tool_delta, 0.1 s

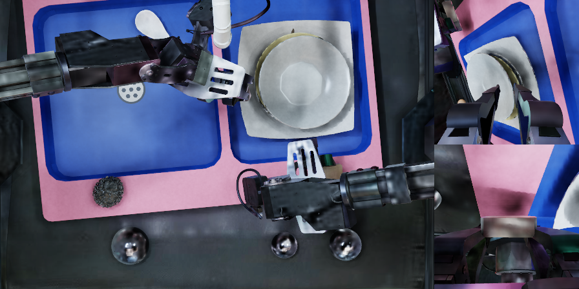R 213 778 -64, 56 82 8, -14 0 99, 35. L 45 730 78, 62 78 -12, -75 63 22, 15. Camera 859, 1 100 -1, 100 -1 0

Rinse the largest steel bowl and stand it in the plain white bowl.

R506501511501499500465 L535503495494499506501
